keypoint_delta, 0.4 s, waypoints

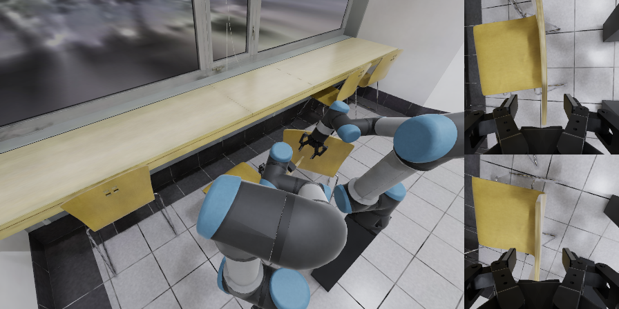R 386 801 884, -31 95 1, 77 25 -59, 60. L 163 798 672, -2 95 30, 59 26 -77, 60. Camera 941, 0 68 74, 100 0 0

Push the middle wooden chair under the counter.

R500500500503501497496499502 L504505492497499503503501496
